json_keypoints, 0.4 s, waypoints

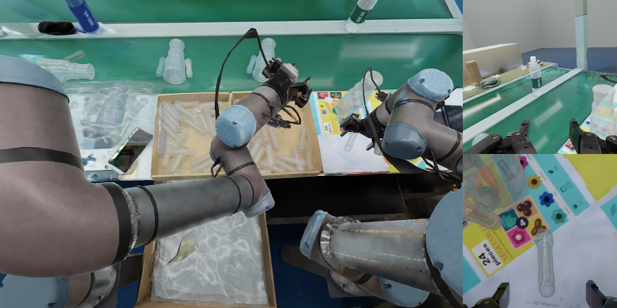R 383 -453 50, 1 2 -100, -57 -82 -2, 87. L 508 -224 240, 70 -63 -33, -70 -70 -15, 50. Camera 86 -9 757, 35 -3 -94, -4 -100 2
{"right": {"points": [382.3, -454.6, 169.9, 413.9, -409.0, 50.9, 352.7, -496.5, 49.0]}, "left": {"points": [424.1, -147.3, 279.5, 483.1, -247.9, 234.5, 532.5, -199.1, 244.9]}}

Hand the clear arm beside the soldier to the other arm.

{"right": {"points": [382.3, -451.8, 167.3, 412.2, -406.0, 47.8, 353.8, -496.2, 46.9]}, "left": {"points": [423.9, -147.4, 279.6, 483.2, -247.8, 234.6, 532.1, -199.4, 244.9]}}
